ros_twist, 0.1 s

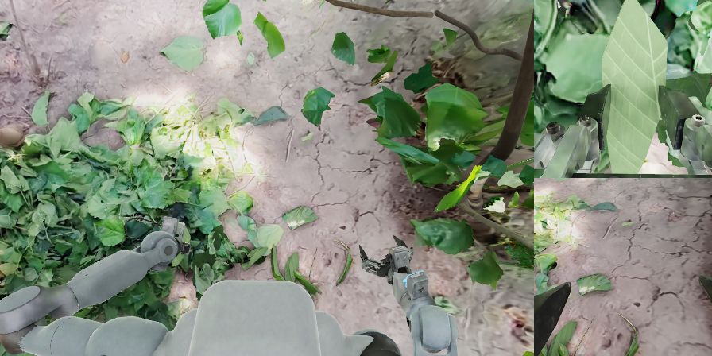R 305 -321 397, 79 23 -57, 28 -96 0, 101. L 330 276 125, 22 -1 -97, -13 -99 -2, 37. Camera 40 -5 1561, 36 0 -93, 2 -100 1

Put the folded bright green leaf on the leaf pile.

right_twist: {linear: {x: 0.000, y: 0.000, z: 0.000}, angular: {x: 0.00, y: 0.00, z: 0.00}}
right_gripper: {position: 0.101}
left_twist: {linear: {x: 0.090, y: 0.247, z: 0.012}, angular: {x: -0.07, y: -0.14, z: 0.08}}
left_gripper: {position: 0.000}
